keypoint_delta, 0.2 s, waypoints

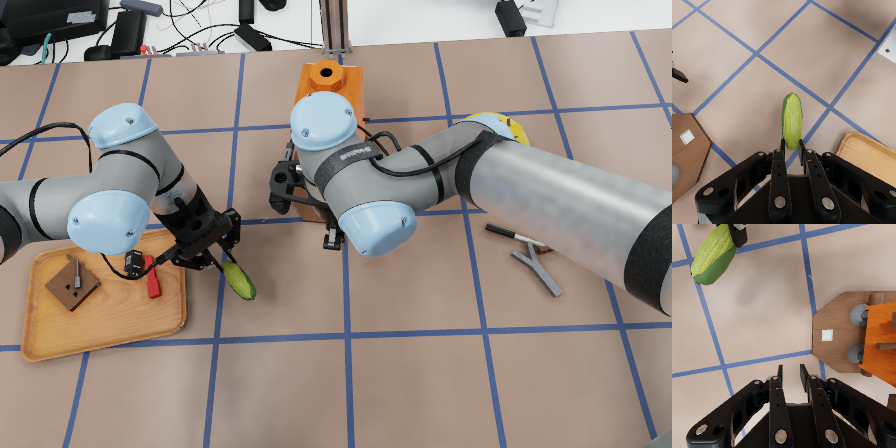R -30 708 314, 1 100 -1, 15 1 99, 30. L -238 723 266, 20 95 -25, -77 -1 -64, 23. Camera 798, -5 91 42, 100 5 0

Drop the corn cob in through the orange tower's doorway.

R524499500499500506498500497 L508496498513503519476503492
